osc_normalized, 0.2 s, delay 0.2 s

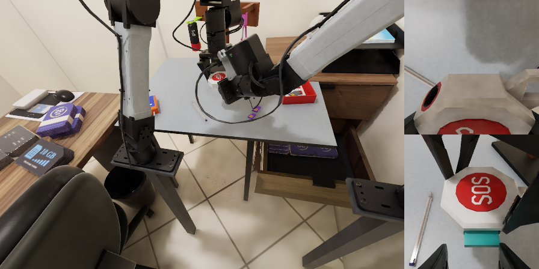R 250 116 104, 65 56 -51, 69 -72 8, 41. L 301 150 105, -19 -4 -98, -5 -100 5, 72. Camera -241 4 438, 62 29 -73, 28 -95 -14

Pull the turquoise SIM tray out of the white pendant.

[0.002, -0.001, -0.001, 0.000, 0.000, 0.000, 0.15, -0.002, -0.002, 0.000, 0.000, 0.000, 0.000, 0.38]
